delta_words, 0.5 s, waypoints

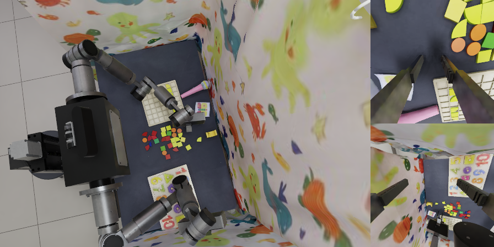R 100 1120 -173, 28 96 5, -94 28 -20, 92. L 14 1414 248, -1 100 -4, -99 -2 -11, 33. Camera 1439, 0 98 18, 100 0 0

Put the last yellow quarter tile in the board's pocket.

L right 61 down 2 near 82 tipnear 1 cw 8 tipright 1 close 2
